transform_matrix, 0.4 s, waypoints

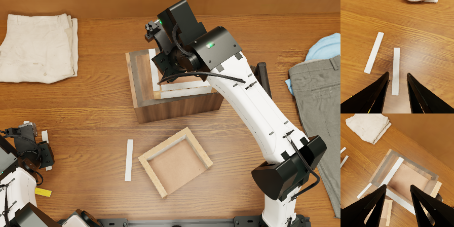R 404 25 273, 43 31 -85, 63 -78 4, 52. L 237 415 54, 53 12 -84, 25 -97 2, 38. Camera 27 23 907, 35 0 -94, -2 -100 -1
right matrix: 0.650 0.629 0.427 0.404 0.550 -0.777 0.307 0.025 0.524 0.035 -0.851 0.273; gripper: 0.052
left matrix: 0.809 0.251 0.532 0.237 0.219 -0.968 0.123 0.415 0.545 0.017 -0.838 0.054; gripper: 0.038

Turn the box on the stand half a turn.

right matrix: 0.219 0.962 0.164 0.381 0.771 -0.274 0.575 0.005 0.598 0.000 -0.801 0.263; gripper: 0.058
left matrix: 0.810 0.251 0.531 0.237 0.219 -0.968 0.124 0.415 0.545 0.016 -0.838 0.055; gripper: 0.037
